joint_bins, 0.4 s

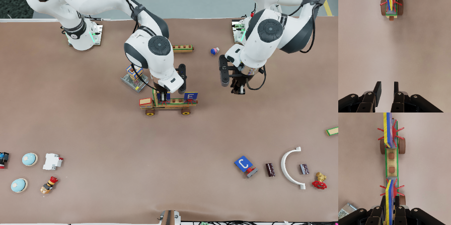R joints 32 31 20 -89 -11 119 -36, 455 -8 185, -1 0 -100, 100 2 -1, 16. L joints -13 -6 -15 -132 -1 126 62, 447 303 236, 0 -1 -100, -100 -2 0, 24. Camera 861 37 1038, -35 -2 -94, -1 100 -2

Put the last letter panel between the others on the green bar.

127 125 129 133 130 121 128 69 129 140 129 133 144 139 136 185
